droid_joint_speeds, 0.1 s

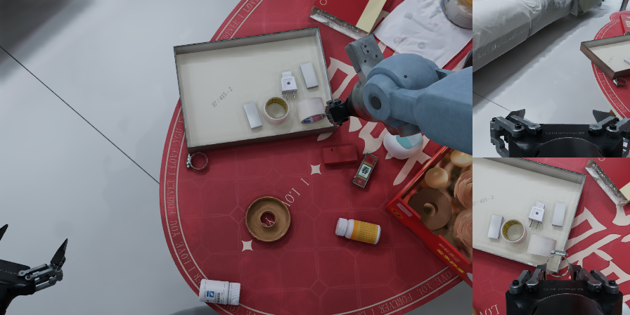R joints -120 -58 59 100 135 -26 16, 512 -190 87, 23 11 -97, 41 -91 0, 35. L joints 108 -79 -72 -135 -16 35 41, 299 330 129, 77 -22 -59, -25 -97 3, 104. Camera 163 4 1101, 25 -1 -97, -2 -100 0

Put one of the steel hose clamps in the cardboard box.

[-0.19, -0.28, 0.15, -0.48, 0.10, -0.18, -0.14, 1.00, 0.00, 0.00, 0.00, 0.00, 0.00, 0.00, 0.00, 0.00]
